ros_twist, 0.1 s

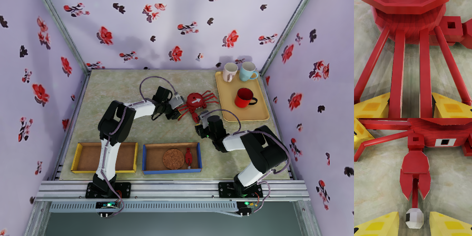R 332 -139 29, 72 35 -60, 44 -90 0, 29. L 423 -16 18, 30 -61 -73, -90 -44 0, 33. Camera -174 2 949, 51 -1 -86, -1 -100 1

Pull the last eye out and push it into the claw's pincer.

right_twist: {linear: {x: -0.006, y: -0.004, z: 0.035}, angular: {x: 0.00, y: 0.00, z: 0.00}}
right_gripper: {position: 0.030}
left_twist: {linear: {x: 0.000, y: 0.000, z: 0.000}, angular: {x: 0.01, y: 0.02, z: 0.03}}
left_gripper: {position: 0.026}
